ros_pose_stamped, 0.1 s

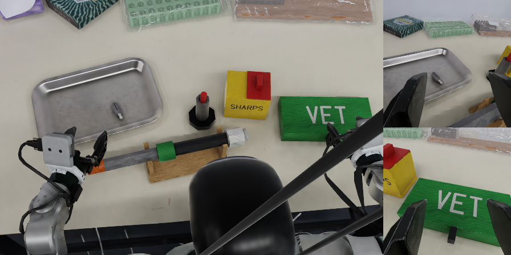R 298 -296 133, 96 9 -28, 11 -99 4, 59. L 299 232 191, 92 -35 -18, -32 -94 14, 60. Camera -104 74 908, 48 -5 -87, -11 -99 0
right_pose: {position: {x: 0.2983, y: -0.2955, z: 0.1327}, orientation: {x: -0.799, y: -0.055, z: -0.599, w: 0.016}}
right_gripper: {position: 0.0592}
left_pose: {position: {x: 0.2993, y: 0.2318, z: 0.1910}, orientation: {x: 0.764, y: -0.084, z: 0.620, w: 0.158}}
left_gripper: {position: 0.0600}

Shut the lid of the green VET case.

right_pose: {position: {x: 0.2967, y: -0.2978, z: 0.1407}, orientation: {x: -0.786, y: -0.073, z: -0.614, w: 0.019}}
right_gripper: {position: 0.0600}
left_pose: {position: {x: 0.2889, y: 0.2510, z: 0.1957}, orientation: {x: 0.763, y: -0.081, z: 0.629, w: 0.128}}
left_gripper: {position: 0.0604}
